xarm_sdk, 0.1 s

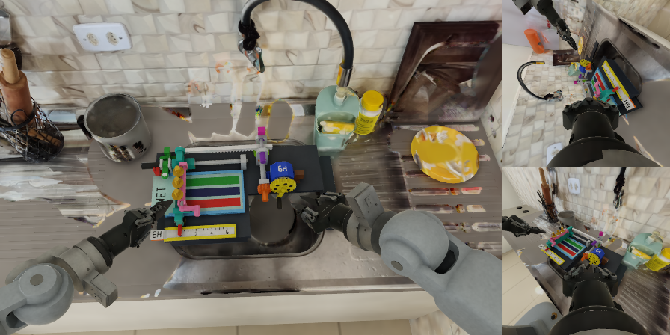R 465 -177 176, 57 46 -68, 62 -78 -1, 26. L 472 102 174, 70 -62 -37, -29 23 -93, 0. Camera 126 -62 952, 48 -2 -88, -4 -100 0
right.set_servo_cartesian([464.7, -176.9, 175.5, -178.8, -47.0, 37.8])
right.set_gripper_position(213)
left.set_servo_cartesian([471.7, 101.9, 174.4, -111.7, -0.8, -131.2])
left.set_gripper_position(0)

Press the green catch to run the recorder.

right.set_servo_cartesian([464.7, -176.7, 175.5, -178.8, -47.0, 37.9])
right.set_gripper_position(215)
left.set_servo_cartesian([497.5, 112.4, 181.0, -113.0, -0.4, -128.2])
